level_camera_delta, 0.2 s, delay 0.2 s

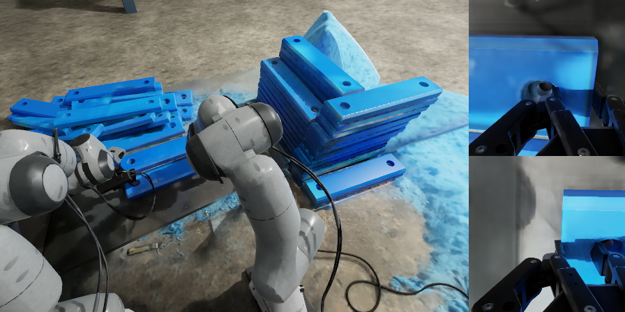R -67 905 753, 2 98 20, -89 11 -44, 33. L -479 913 548, 11 99 5, -89 12 -45, 35. Camera 944, 0 78 62, 100 0 0

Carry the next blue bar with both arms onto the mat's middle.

R500500500500500500518 L500501499500500500517
